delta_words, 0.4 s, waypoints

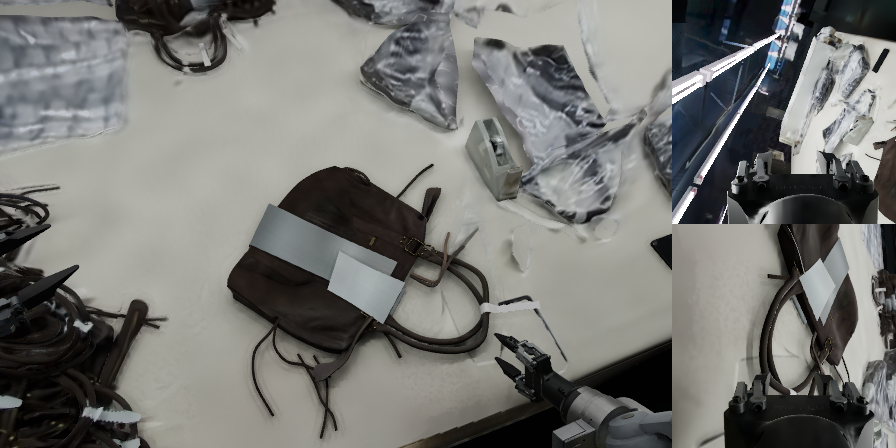R 315 902 307, -41 57 71, -15 -81 56, 54. L -281 412 239, 76 8 64, 16 94 -30, 55. Camera 1008, 0 83 55, 100 0 0

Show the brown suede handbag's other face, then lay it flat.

done
